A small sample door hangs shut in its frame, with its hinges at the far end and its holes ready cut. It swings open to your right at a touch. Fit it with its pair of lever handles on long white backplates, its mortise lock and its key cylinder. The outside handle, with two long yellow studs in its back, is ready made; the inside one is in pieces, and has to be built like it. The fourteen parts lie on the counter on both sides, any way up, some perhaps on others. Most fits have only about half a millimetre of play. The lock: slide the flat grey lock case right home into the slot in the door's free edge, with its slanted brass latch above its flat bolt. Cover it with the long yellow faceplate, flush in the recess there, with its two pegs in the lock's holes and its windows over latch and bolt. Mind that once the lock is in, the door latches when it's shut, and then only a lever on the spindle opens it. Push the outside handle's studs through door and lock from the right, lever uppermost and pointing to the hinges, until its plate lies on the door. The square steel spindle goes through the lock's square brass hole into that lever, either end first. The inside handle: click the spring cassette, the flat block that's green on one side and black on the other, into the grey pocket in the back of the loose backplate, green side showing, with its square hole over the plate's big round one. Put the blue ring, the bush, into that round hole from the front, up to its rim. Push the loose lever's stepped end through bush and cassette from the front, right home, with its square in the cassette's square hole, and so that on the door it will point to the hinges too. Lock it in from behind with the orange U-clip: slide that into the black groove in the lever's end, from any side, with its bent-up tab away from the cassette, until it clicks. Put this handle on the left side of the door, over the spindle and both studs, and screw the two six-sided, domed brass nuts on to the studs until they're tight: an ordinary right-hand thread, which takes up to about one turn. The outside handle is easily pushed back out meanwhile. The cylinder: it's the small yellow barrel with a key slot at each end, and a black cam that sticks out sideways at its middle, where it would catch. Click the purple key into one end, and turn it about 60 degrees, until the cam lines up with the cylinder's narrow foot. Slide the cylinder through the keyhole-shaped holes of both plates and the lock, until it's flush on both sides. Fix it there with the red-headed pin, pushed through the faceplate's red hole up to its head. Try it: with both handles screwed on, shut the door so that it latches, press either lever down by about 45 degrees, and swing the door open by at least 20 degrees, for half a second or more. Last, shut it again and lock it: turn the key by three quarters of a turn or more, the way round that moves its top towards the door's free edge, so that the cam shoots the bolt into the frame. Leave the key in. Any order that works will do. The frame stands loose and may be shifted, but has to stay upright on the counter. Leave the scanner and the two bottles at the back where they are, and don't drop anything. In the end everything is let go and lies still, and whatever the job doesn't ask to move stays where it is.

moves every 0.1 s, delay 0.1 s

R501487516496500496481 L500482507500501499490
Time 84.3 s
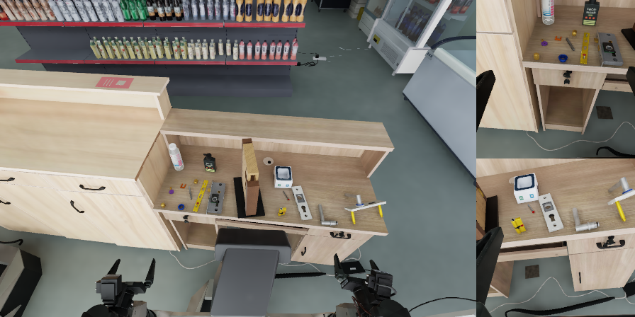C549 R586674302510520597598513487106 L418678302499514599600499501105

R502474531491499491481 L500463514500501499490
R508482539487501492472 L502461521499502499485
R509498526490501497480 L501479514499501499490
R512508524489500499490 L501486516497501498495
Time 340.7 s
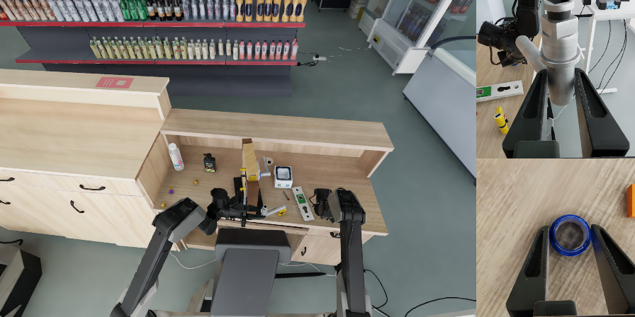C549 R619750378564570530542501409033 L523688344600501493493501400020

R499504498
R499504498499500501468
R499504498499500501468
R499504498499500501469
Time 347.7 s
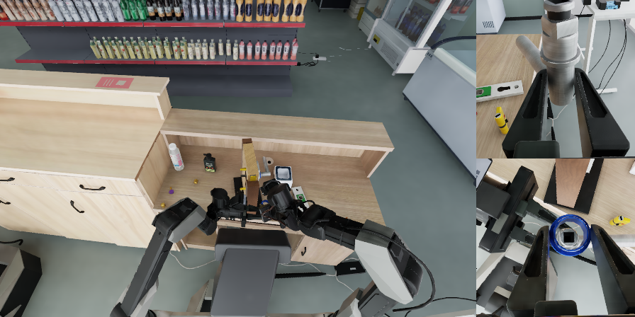C549 R521670346470570565592501540032 L523688344600501493493501400020

R501502501
R501502501
R501502501
R501502501
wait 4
R500503499
R499504499
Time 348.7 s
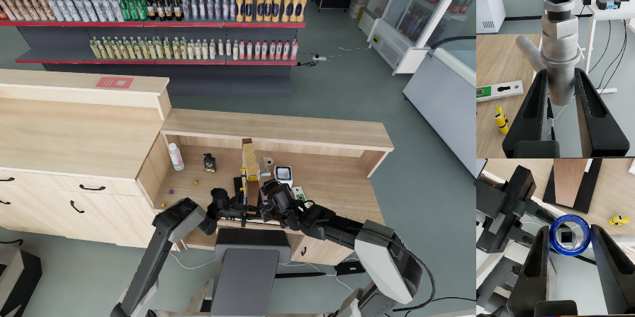C549 R522671346471570566592501540032 L523688344600501493493501400020

R500505499499500499490
R499505499
R499506499
R499506499
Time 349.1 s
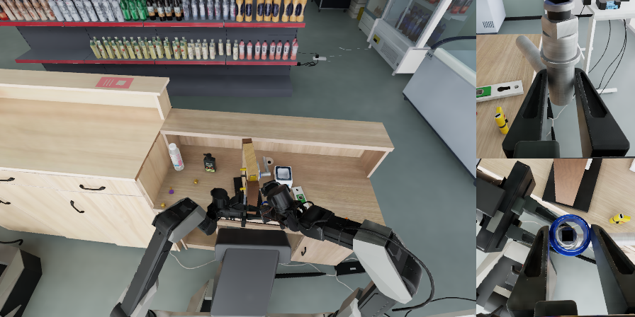C549 R521672346471570565592501540032 L523688344600501493493501400020

R500505500
R500506500
R500507500
R500508499
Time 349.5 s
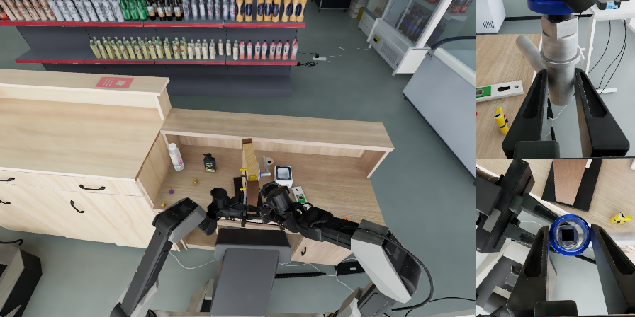C549 R522675346471570565592501539032 L523688344600501493493501400020

R500507499
R500508499
R500509499
R500509499
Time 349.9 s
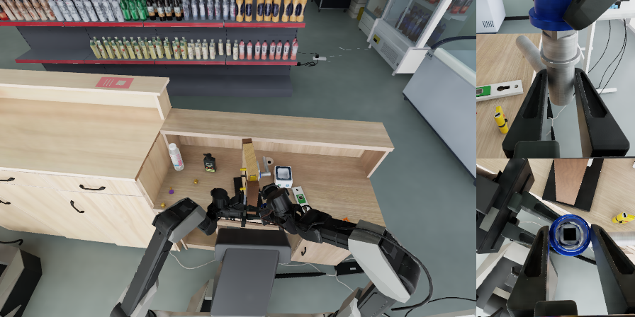C549 R521677346471570565592502539032 L523688344600501493493501400020

R500508499
R500508500
R501508499
R501505499
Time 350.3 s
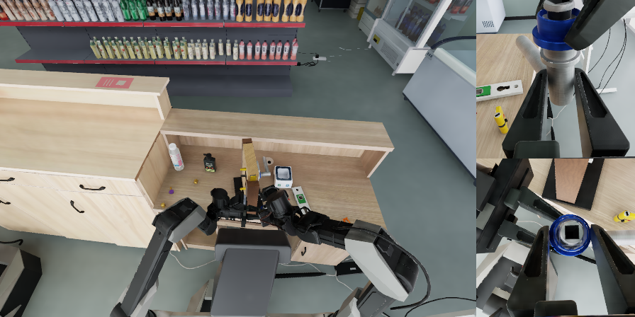C549 R521679346471570565592502539032 L523688344600501493493501400020

R500503499
hold
hold
hold
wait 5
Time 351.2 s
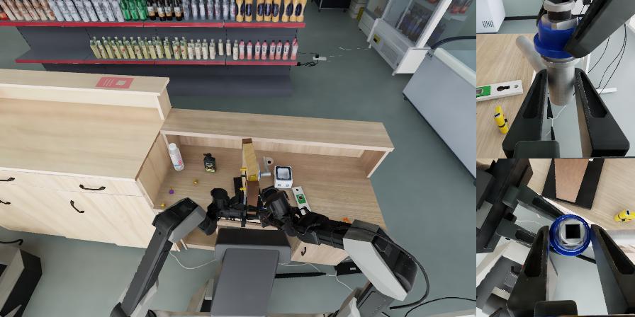C549 R521680346471570565592502539033 L523688344600501493493501400020

hold
R500500500500500500516
R500500500500500500516
R501500500500500500513
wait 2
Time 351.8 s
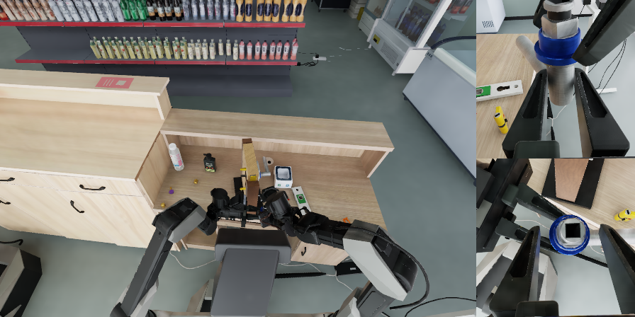C549 R521680346471570565592501539047 L523688344600501493493501400020

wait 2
R501488498 L486490507501498499490
R502478495 L472481514501495499490
R503468496 L465478519501494499490
R506466497502501502500 L466481517500494499490
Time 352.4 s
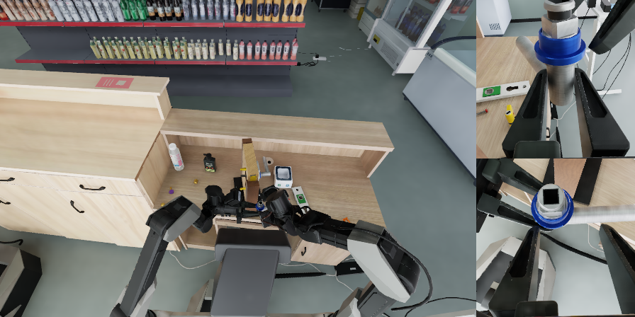C549 R523674344472572564592500540047 L514680350600499499499503400020

R504474498502501502500 L477490510499496500490
R509496506502501502500 L489497504
R515515514501502501500 L497502501
R522526518500504499500 L500503498
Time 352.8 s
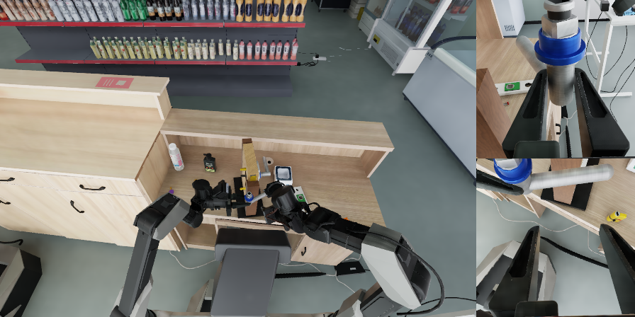C549 R526672346471570566592501539047 L509678353600499502502504400020

R517520514500503499500 L500504498
R517521514499503499505 L500503499
R518523517500503500505 L500503499
R522529519499504500500 L500502499
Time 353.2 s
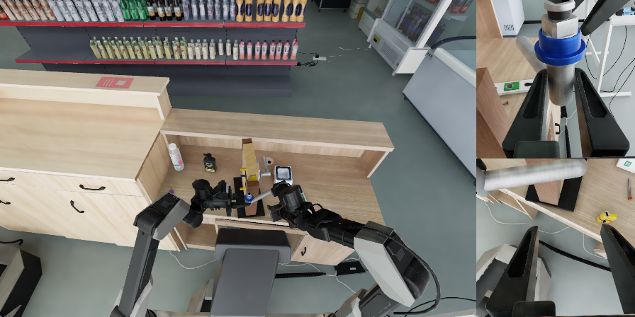C549 R533681353473569567593501536051 L509678353600499502502503400020

R516521512499503499500 L500502499
R517521513499503499500
R518522516500502500500
R523529519499504499500
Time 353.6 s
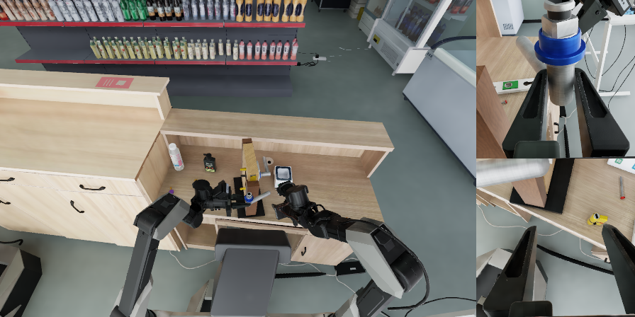C549 R539687357475569568594501534051 L509679353600500502502503400020

R515521512499503499500
R515522512499503499505
R517524515500503500505
R522530518499504500500
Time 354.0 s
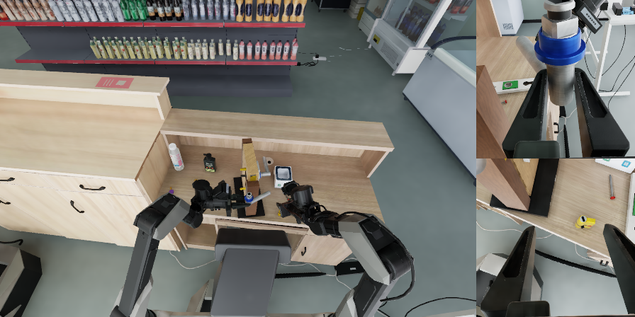C549 R546696364477568570595501530056 L509679353600500502502503400020

R515523511
R516522512
R518524516500502500500
R523530519499504499500
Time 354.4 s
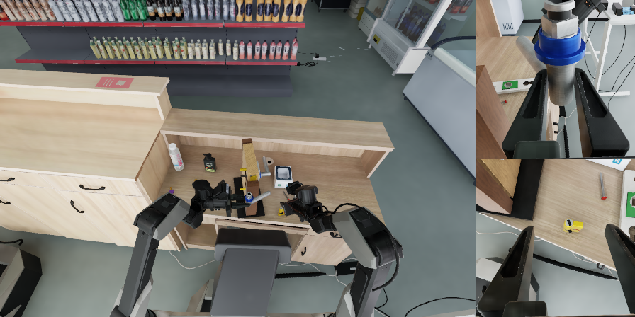C549 R552704369479568571596501528056 L509679353600500502502503400020

R515524510498503499500
R515522511499503500506
R517523517501502500506
R522530520500503499500
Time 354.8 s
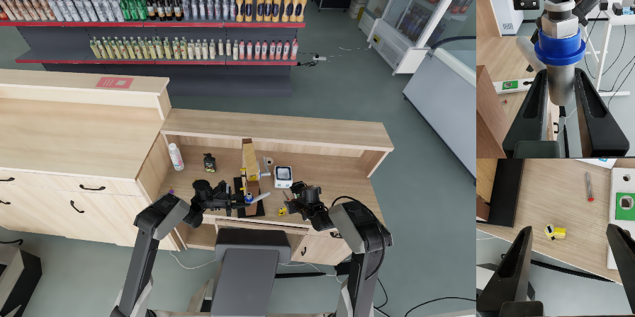C549 R558712375481567572597500525061 L509679353600500502502503400020

R515522512498503500500
R514521512
R516522517501502500500
R522529520500504499500
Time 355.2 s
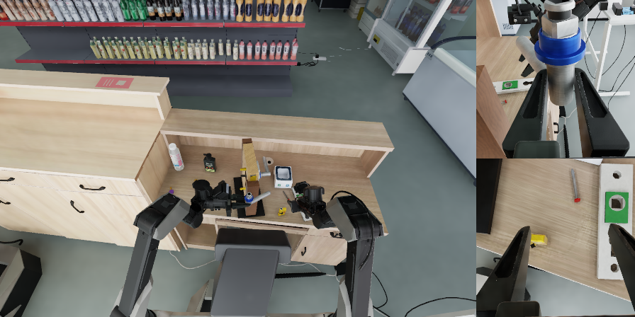C549 R564720380483567572597500523061 L509679353600500502502503400020

R515523511499503500500
R514522512499502500505
R517523516500502500505
R520527518500503500500
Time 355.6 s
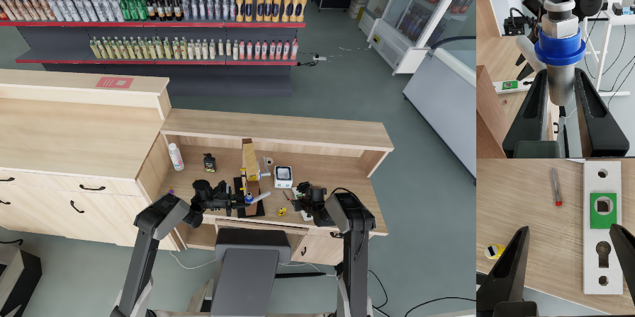C549 R569726385485567573598500520065 L509679353600500502502503400020

R515522511
R511518510
R510515511500502500500
R511514510
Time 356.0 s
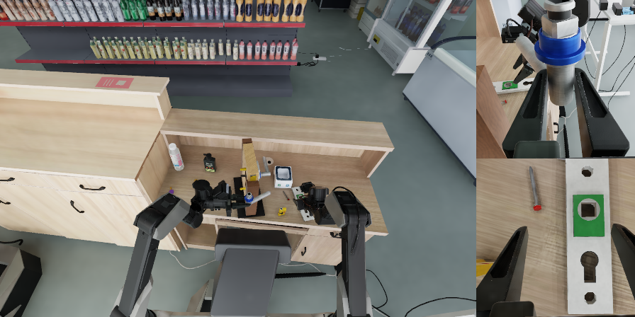C549 R574733389487568573598500518066 L509679353600500502502503400020

R509513507
R507510507
R506507506501501500500
R505507505
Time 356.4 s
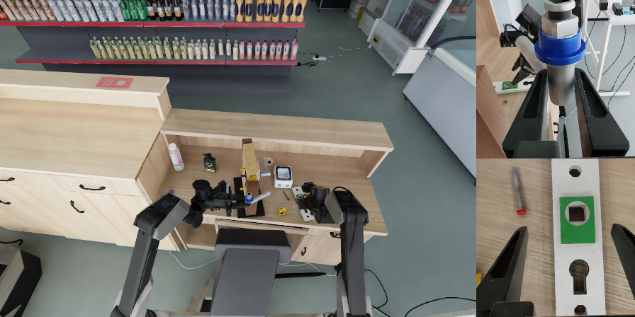C549 R578737391488568573599500517066 L509679353600500502502503400020

R505506505
R505506506
R505506505
R503504503
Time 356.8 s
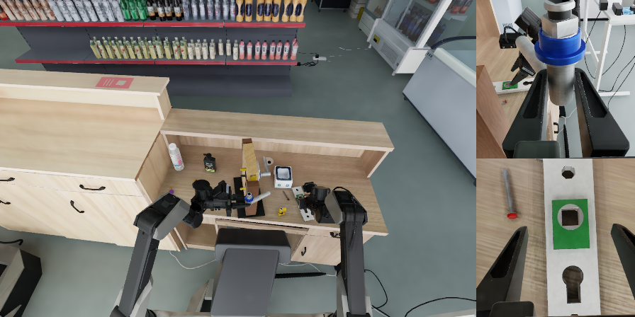C549 R579739393488567573599499516066 L509679353600500502502503400020

R501502502
hold
hold
hold
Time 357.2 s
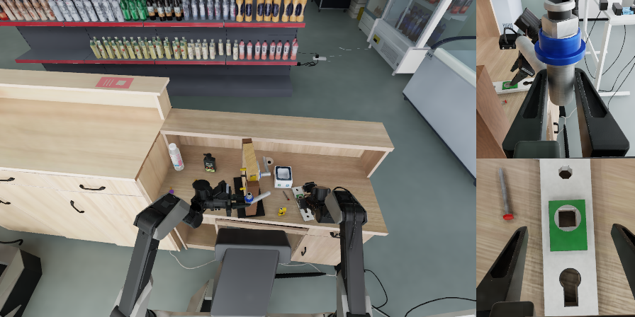C549 R579739393488567573599499516066 L509679353600500502502503400020

hold
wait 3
R498508503
R497514507
R496514505
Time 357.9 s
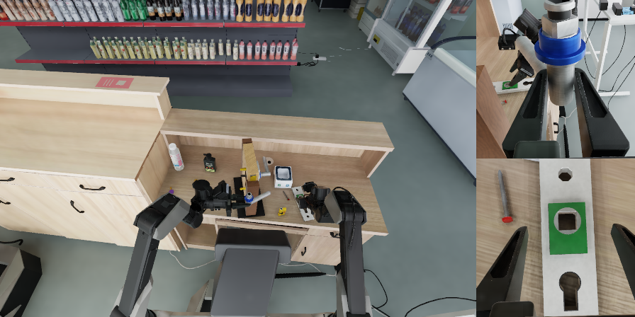C549 R579741395488567573599499516066 L509679353600500502502503400020

R497512504499499500500
R497510505
R497510505
R497510503
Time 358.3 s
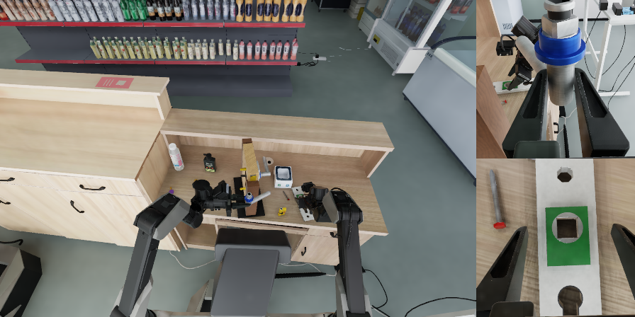C549 R579746397488567573599499516066 L509679353600500502502503400020

R497509502
R497508503
R497508503
R497507502
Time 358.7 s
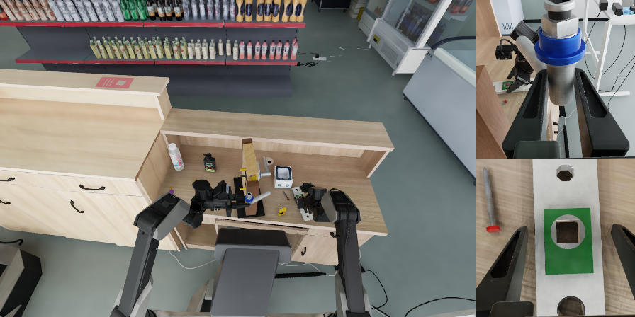C549 R579748398488567573599500516066 L509679353600500502502503400020

R497505500
R497502500
R497500500500499500483
R497499501501499500483
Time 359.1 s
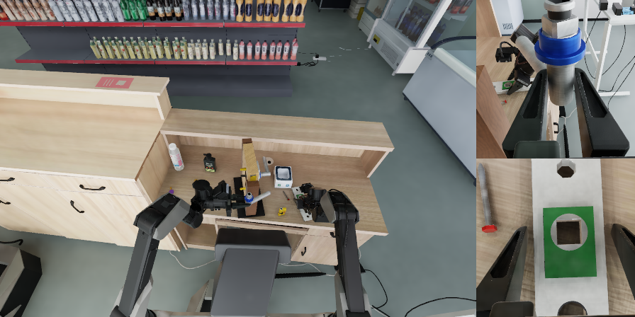C549 R579749398488567573599500517055 L509679353600500502502503400020

R497499500501500500490
R498500500
R498500500
hold
